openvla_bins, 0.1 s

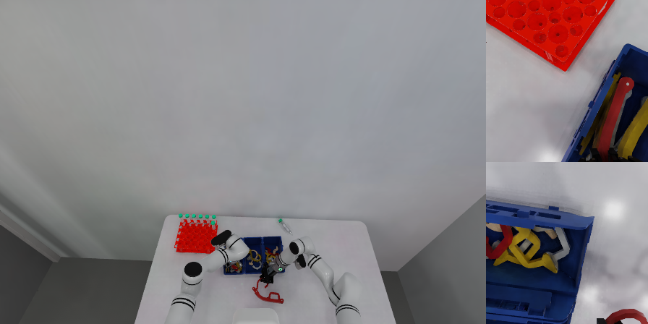R 91 544 1195, -41 68 61, 19 71 -67, 10. L -56 500 1255, -9 56 82, 84 -40 37, 12. Camera 1317, -2 -68 -73

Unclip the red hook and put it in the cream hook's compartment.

128 128 128 128 127 126 0 128 128 129 128 126 125 109
